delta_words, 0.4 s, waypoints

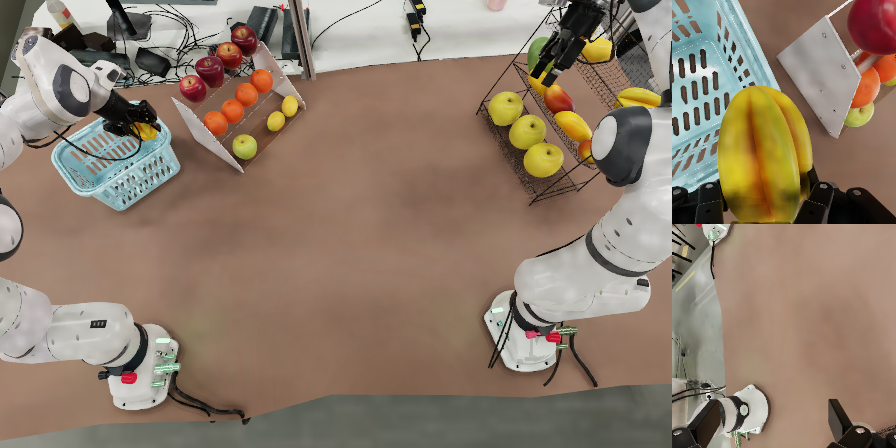R 464 708 668, -40 78 -49, 15 58 80, 89. L -552 898 680, 25 96 12, 92 -28 27, 60. Camera 1158, -2 92 40, 100 2 0

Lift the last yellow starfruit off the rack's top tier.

R right 168 up 9 away 6 tipaway 7 ccw 9 tipright 17 L left 139 down 79 near 16 tipnear 4 ccw 12 tipleft 15 close 40
